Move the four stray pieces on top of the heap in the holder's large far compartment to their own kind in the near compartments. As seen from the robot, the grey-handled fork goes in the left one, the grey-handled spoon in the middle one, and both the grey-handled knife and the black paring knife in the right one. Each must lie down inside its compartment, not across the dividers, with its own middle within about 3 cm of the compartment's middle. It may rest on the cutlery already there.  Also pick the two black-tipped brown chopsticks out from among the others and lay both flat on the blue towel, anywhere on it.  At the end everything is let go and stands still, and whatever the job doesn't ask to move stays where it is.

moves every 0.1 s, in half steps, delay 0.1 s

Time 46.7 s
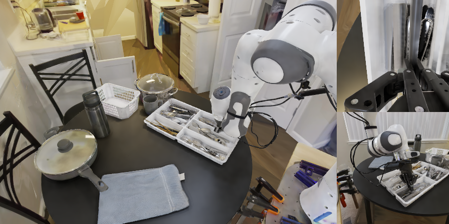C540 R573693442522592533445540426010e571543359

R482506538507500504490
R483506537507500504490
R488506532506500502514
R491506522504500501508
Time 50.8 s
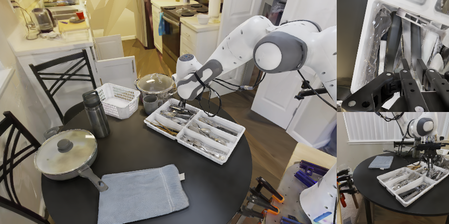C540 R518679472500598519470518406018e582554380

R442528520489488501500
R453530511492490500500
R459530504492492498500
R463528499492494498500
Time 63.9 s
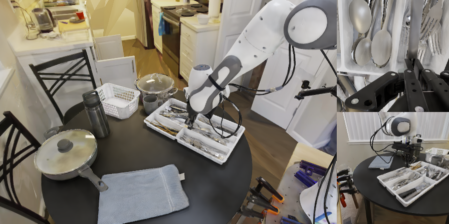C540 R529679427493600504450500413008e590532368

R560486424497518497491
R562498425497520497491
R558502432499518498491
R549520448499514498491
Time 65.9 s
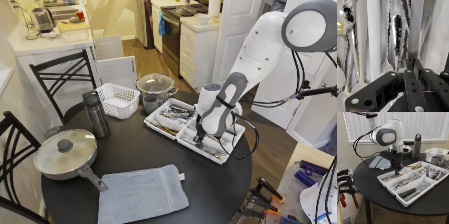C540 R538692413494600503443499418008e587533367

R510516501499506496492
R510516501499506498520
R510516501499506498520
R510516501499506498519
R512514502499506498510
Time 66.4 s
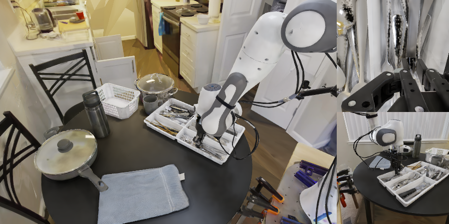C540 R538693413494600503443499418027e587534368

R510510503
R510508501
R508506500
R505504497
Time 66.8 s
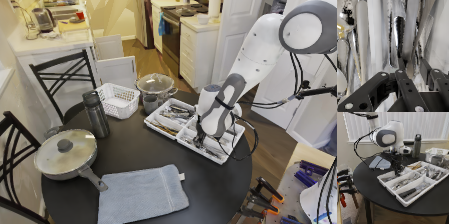C540 R538694413495600503441499419028e586535368

R505502497
R505502497
R505502497
R505502497
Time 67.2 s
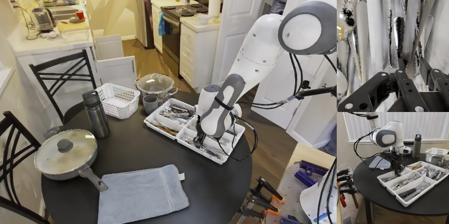C540 R538694413495600503441500419028e586534367

R505502497
R505502497
R505502497
R505502497
R505502497
R505502497
R505502497
R505502497
R505462497
R505424497
R486412519
R466402538501498498500
R461412545
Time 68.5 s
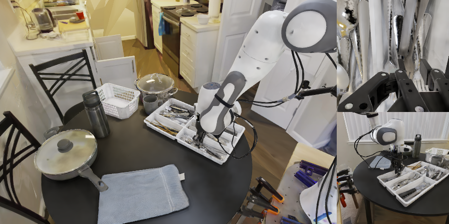C540 R537688415495600503441499419028e587533366

R450436556503500497500
R445458563
R439472569
R452484556503500497500
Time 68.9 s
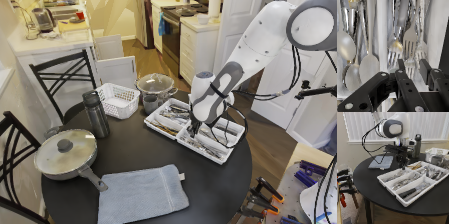C540 R529682422496600504442500419028e586532365

R447492564
R444494569504502495500
R435492578506502495500
R447490565506502495500
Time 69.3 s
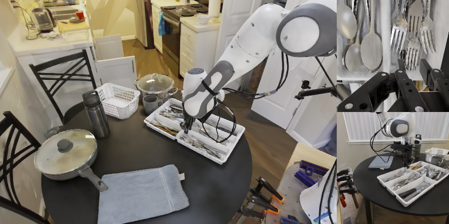C540 R520682431497600504442501419028e583537367

R446490569506502495500
R444490575506502495500
R435488585506502495500
R449488570506502495500
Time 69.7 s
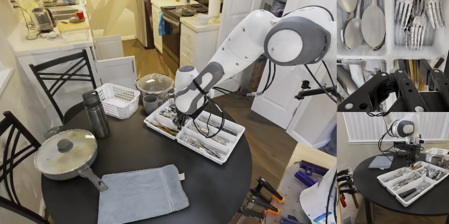C540 R513683437497600505442502419028e579543370

R449490572506502495500
R451492571506502495500
R451492573506504495500
R454492570506504495500
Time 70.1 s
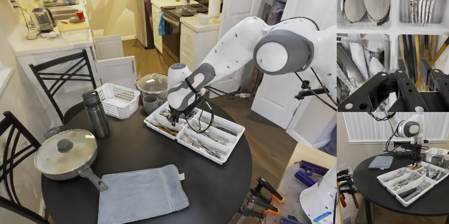C540 R505684446498600506442503419028e576551373

R469490555506504495500
R475494547506502495500
R481496542506502495500
R483494541506504495500
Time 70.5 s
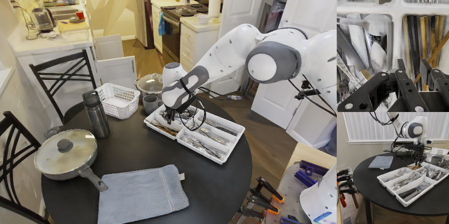C540 R502686449498600506442504419028e574557374

R486492540506504495500
R488492538506504495500
R489490536503504497500
R490490534503504497500
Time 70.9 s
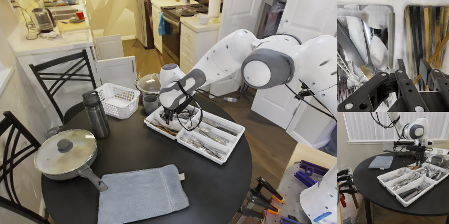C540 R499688452499600506442504419028e572561375

R492488535505504497500
R495486532505504497500
R498486529505504497500
R503486526
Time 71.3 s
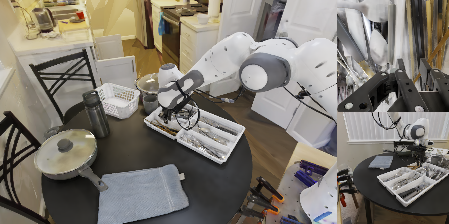C540 R498688453498600507442505419028e572564376

R503486524
R506486523
R506486521
R505486518
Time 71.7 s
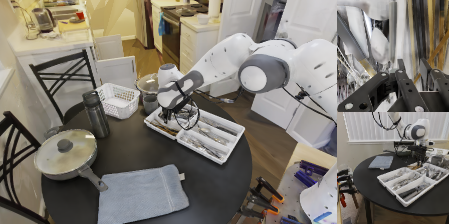C540 R498688454499600508441506419028e572564376

R504486514
R502488507
R501492502
R501496498
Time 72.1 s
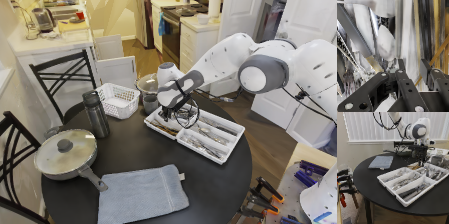C540 R498687456500600509441508420028e572565376

R501498496
R499498496
R499498496
R499498496
R499498496
R499498496
R501498496
R501498496
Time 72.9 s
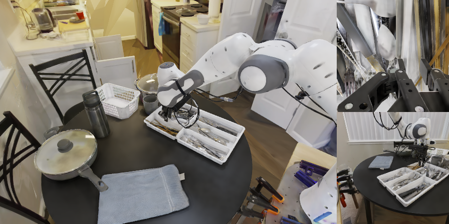C540 R498687456500600509441507420028e572565376

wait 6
R498514501
R493530502
R493530504
R493528504
R491522502
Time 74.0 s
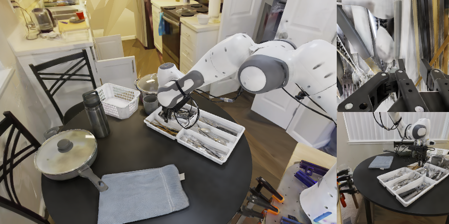C540 R498688455501600508441507420028e572565377

R489516497
R488514498
R488514498
R485526500
R485536502
R485544502
R485552502
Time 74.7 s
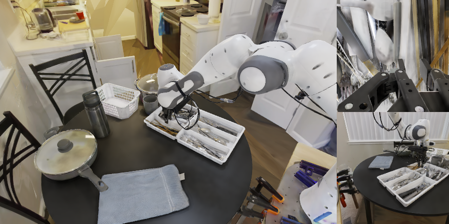C540 R499690455501600508441507419028e572566377

R484556504
R482554503
R480548504
R479542506
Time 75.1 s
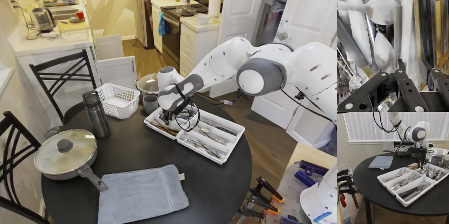C540 R499692454502600507441507419028e572567377

R480542504
R480542504
R480542504
R482536505
R486530506
R490526505
R492524506
R492524506
R492524506
R492524506
R492524506
R492524506
R492524506
R492524506
R492524506
R490506505
R487488502
R479486506
R470484510
R472486510
R474488509
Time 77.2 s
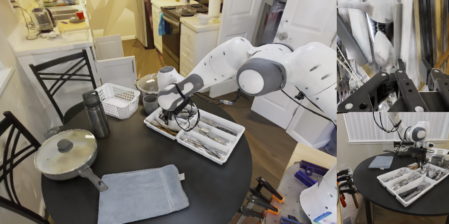C540 R498691455501600508441507419028e572567377

R479502506
R481514507
R484524506
R484532504
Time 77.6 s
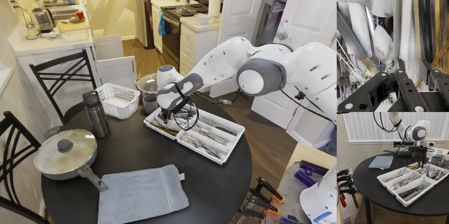C540 R497691456500600509441507420028e572568377

R487530502
R489532503
R489532501
R489532501
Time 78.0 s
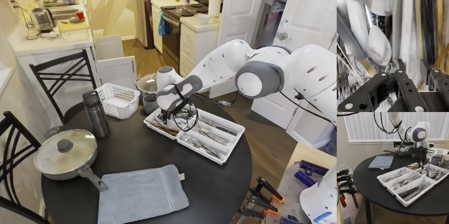C540 R497693456500600509441507420028e571570377

R490536499
R492540500
R492542498
R492540498
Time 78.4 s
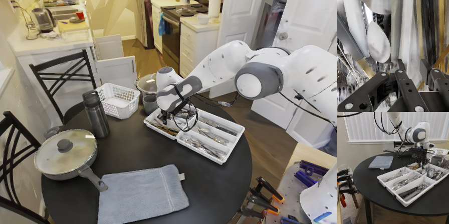C540 R496693456500600509441507420028e571571378

R492536498
R492530498
R490524499
R490520499
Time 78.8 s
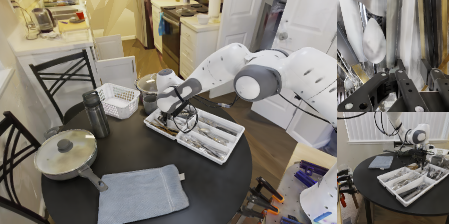C540 R497696456501600509441507420028e571573378

R490518499
R490514497
R492512498
R493510496
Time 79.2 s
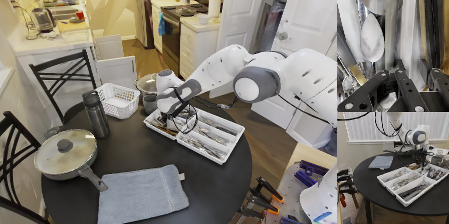C540 R496697457501600509441507420028e571574378

R493510496
R495488496
R497466497
R497440497
R499416496
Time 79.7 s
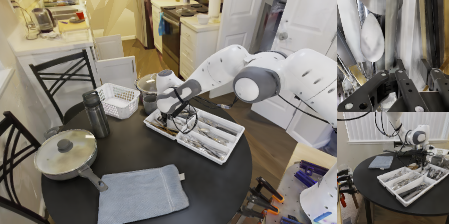C540 R496695457500600509441507420028e571572378

R506410502492500506500
R520416502484502510500
R538440507475502513489
R547460510470500516489
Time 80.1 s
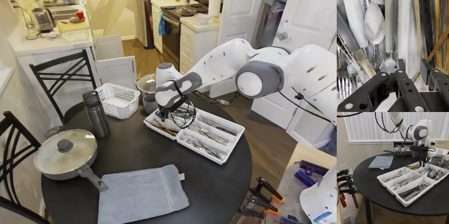C540 R494687459495600506438502421025e573570380

R547474510473498515492
R536478507478496512500
R520482502482494511500
R511488497484494510500
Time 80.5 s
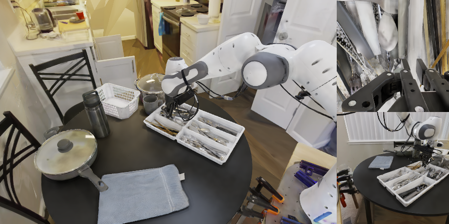C540 R500686461489599494437488423017e579569384

R507494498486494511500
R508500502486494511500
R509500505489494509500
R507498506492494506500
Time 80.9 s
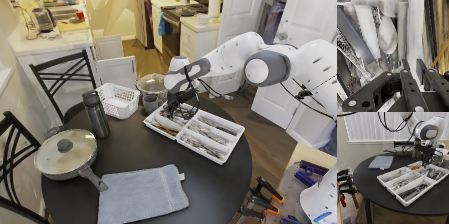C540 R501687461484598489437481424017e582570387

R505494506494494505500
R499490502497494503500
R498488499498494501500
R501488498498494501500
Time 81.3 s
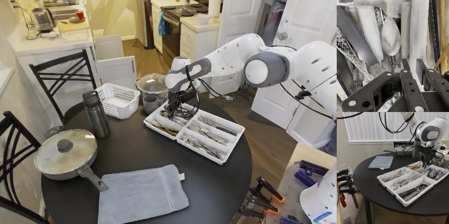C540 R501688462483598488437480425017e582571387

R502488501498494501500
R504490501
R504492501
R506496502
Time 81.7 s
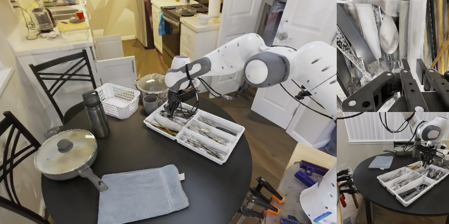C540 R501686462483598486439479424017e582571387

R504498499
R504498499
hold
hold
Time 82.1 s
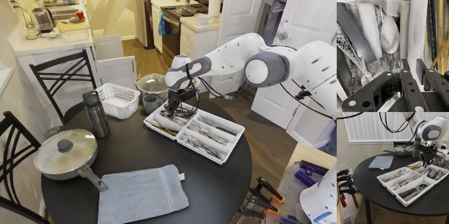C540 R502686462483598486440479423017e582571388

hold
hold
hold
hold
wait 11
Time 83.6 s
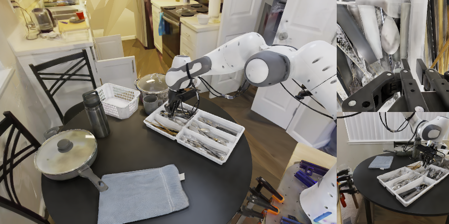C540 R502686461483598486440479423017e582570387

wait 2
R503502482513498491500
R507502462524496484500
R510502445534494477511
R514498433540496470511
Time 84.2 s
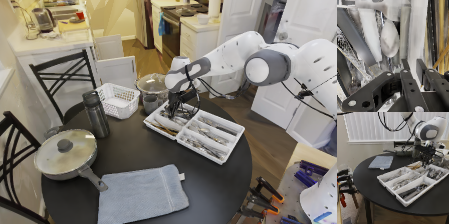C540 R502687458488599492440487421019e580566384

R515508442535496475508
R516518455526498483500
R513522472515500492500
R510524486509500497500
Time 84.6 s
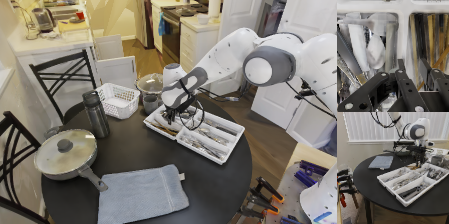C540 R503688450499600506442504419028e574559376

R509522492
R509520492
R509528492
R508536494
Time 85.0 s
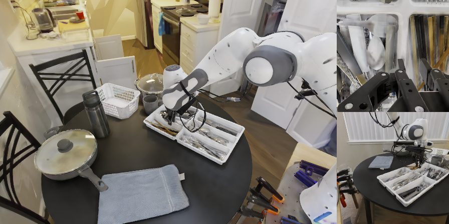C540 R503688450498600507442505419028e574558375

R509542492
R511550493
R512556493
R512562493
R512562493
R512562493
R519562491
R526560489
R531560486
R538560484
R538560484
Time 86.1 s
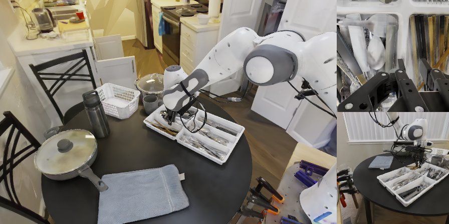C540 R503688450497600508442505419028e574557375

R545560482500502494500
R550560480500502494500
R552560480498502491500
R552560480497502491500
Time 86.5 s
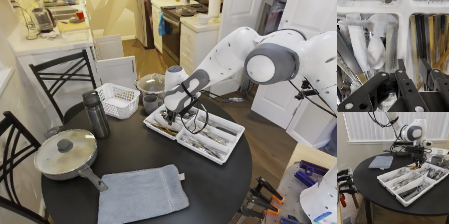C540 R503688450495599510442505419028e574557375

R552560480497502491500
R550560480497502489500
R550560480495502488500
R550560480495502488500
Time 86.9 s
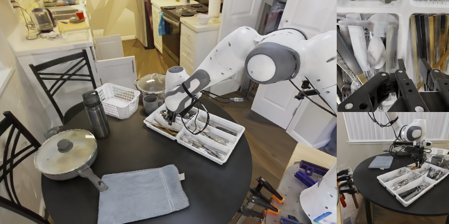C540 R503688450495599510442505419028e574556374

R550560480495502488500
R550560480495502488500
R550560480495502488500
R543550484495502488500
R534538485495502488500
R527528487495502488500
R520518489495502488500
R511506493497502491500
R491492502500500494500
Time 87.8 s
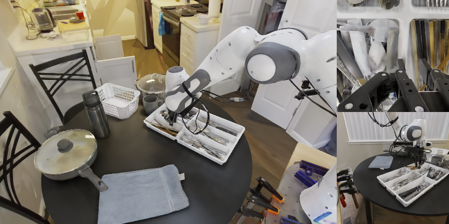C540 R506689449498600508441505419028e574556374

R484488510
R485488514
R486492512
R488498511
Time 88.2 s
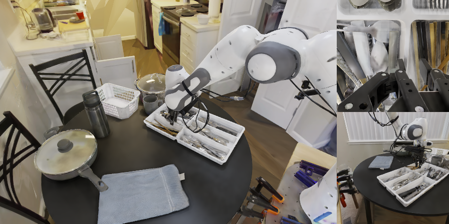C540 R506687450499600508441506419028e574556374

R487516509
R488534507
R486534506
R485532508
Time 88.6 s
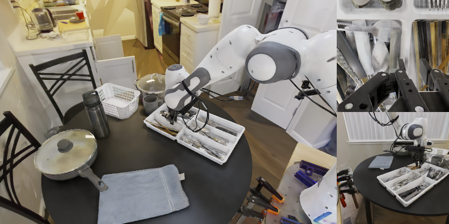C540 R506688450499600508441506419028e574556374

R482526503
R479520500
R477516499
R477516501
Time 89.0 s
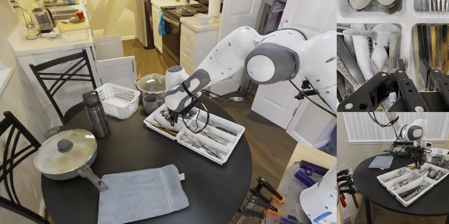C540 R507689449500600507441506419028e574557375

R479524502
R480530504
R481536507
R481540507
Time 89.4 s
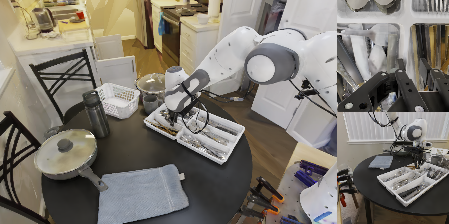C540 R507690448500600507441505419028e574557375

R481542509
R478540510
R475534513
R474528515
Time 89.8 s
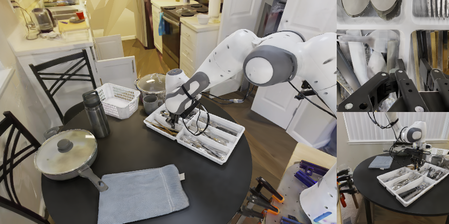C540 R508693448501600506441506419028e574558375

R479524513
R486522511
R491520508
R496520505
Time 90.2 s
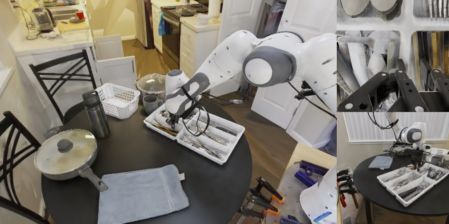C540 R508694448501600506441506419028e573559375

R497518503
R499516502
R502512501
R501508502
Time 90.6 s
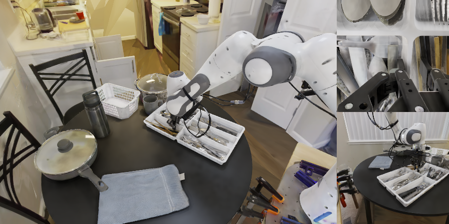C540 R510695448501600507441506419028e574559375

R498506501
R493502502
R491502502
R491502503
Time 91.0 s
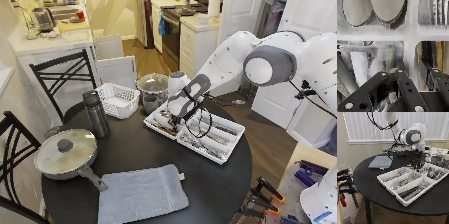C540 R511696448501600507441506420028e574558375

R489502503
R489502501
R490502497
R492502498
